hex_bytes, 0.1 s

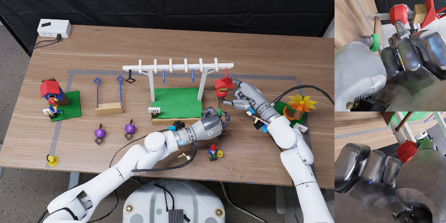R 206 965 542, -82 54 20, -24 0 -97, 40, tips -49 -141 236, -47 -191 237, -20 -146 137, 1 -146 132, 19 -154 122. L 199 1014 479, 34 39 86, 85 -52 -9, 12, tips -30 159 228, -31 180 231, -8 146 136, 12 148 130, 31 153 121. Camera 1133, 0 90 43, 100 0 0

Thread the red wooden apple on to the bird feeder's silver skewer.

800800800800800800FFF80080080080080080080080080080080080080080080080880080E800800800FFF800800800800800800800800800800800800800800800
